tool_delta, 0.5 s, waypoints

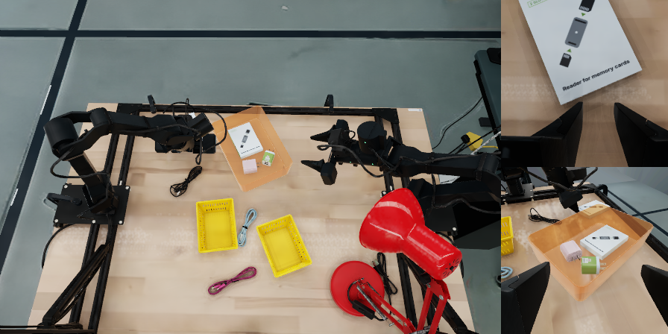R 173 870 472, -86 40 33, 35 0 94, 79. L -201 991 552, 2 91 41, 100 -1 -2, 26. Camera 1023, 0 90 43, 100 0 0

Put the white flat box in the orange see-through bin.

R500499501500500500501 L506500520498487500501
